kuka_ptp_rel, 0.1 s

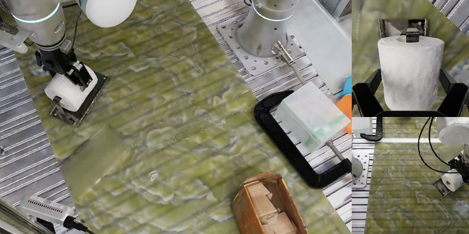R joints 0 -31 4 105 -2 45 -33, 614 -69 88, 1 0 -100, 59 -81 1, 93. Camera 629 540 990, -23 -38 -90, -88 47 3

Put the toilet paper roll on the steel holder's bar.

GRIP(93.0)
